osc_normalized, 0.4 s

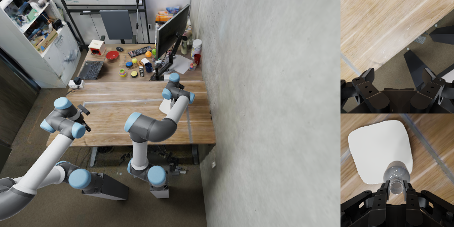R 608 -391 202, 0 0 -100, -66 -75 0, 23. L 328 252 308, -2 -1 -100, -64 -77 2, 85. Camera -199 -323 1322, 52 -3 -85, -4 -100 0

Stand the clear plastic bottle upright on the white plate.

[0.313, 0.056, -0.083, 0.000, 0.000, 0.000, 1.00, 0.000, 0.000, 0.000, 0.000, 0.000, 0.000, -1.00]
